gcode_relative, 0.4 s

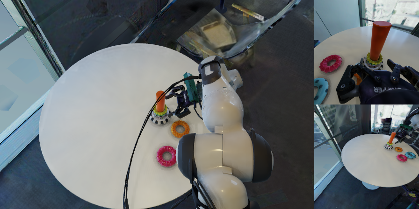R 667 -88 84, 12 85 -51, 99 -14 0, 88. Camera 164 99 1013, 49 -14 -86, -27 -96 0

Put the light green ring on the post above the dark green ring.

G91 G1 X-3.9 Y-31.0 Z24.5 A0.0 B0.0 C0.0 S87.3
